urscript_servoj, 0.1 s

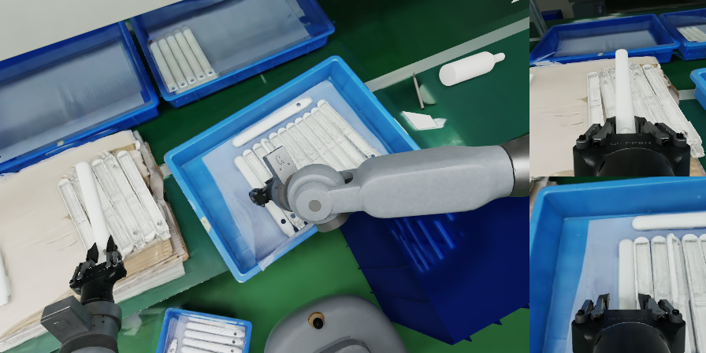R joints 6 72 -74 83 128 -17 50, 561 39 50, 41 18 -89, 21 -97 -11, 44. L joints 53 -14 14 -105 -82 12 -29, 565 401 133, 81 4 -59, -1 -100 -8, 28. Camera 364 103 760, 29 -12 -95, -41 -91 -1
servoj([0.1095, 1.2555, -1.2839, 1.4410, 2.2408, -0.3045, 0.8805]) # right
rq_move(144) # right
servoj([0.9227, -0.2493, 0.2407, -1.8331, -1.4245, 0.2103, -0.5072]) # left
rq_move(186) # left

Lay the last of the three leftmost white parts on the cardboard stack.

servoj([0.0865, 1.2550, -1.2693, 1.4300, 2.2242, -0.3095, 0.8805]) # right
rq_move(142) # right
servoj([0.9393, -0.2224, 0.2111, -1.7701, -1.4579, 0.2064, -0.4249]) # left
rq_move(255) # left
